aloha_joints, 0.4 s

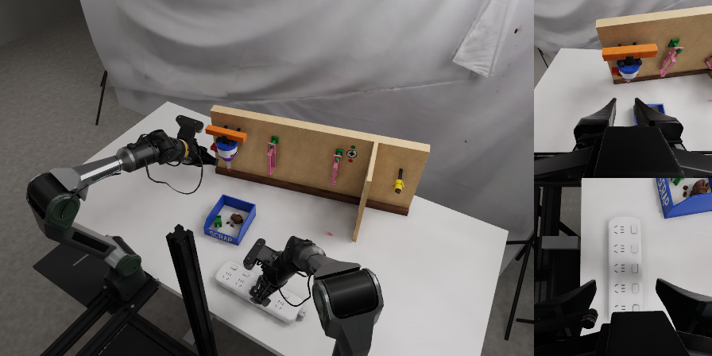R joints 31 94 -45 31 33 -68, 166 -26 69, -1 40 -92, 100 1 -1, 99. L joints -10 68 -52 25 39 -33, 328 295 245, 70 14 -70, 15 -99 -4, 31. Camera -314 -331 1018, 60 38 -70, 53 -85 0
[-0.176, 1.192, -0.902, 0.441, 0.681, -0.574, 0.31, 0.536, 1.633, -0.777, 0.536, 0.577, -1.178, 1.00]

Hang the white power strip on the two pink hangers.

[0.130, 0.687, -0.439, 0.059, 0.496, -0.055, 0.32, 0.536, 1.633, -0.778, 0.537, 0.577, -1.178, 1.00]
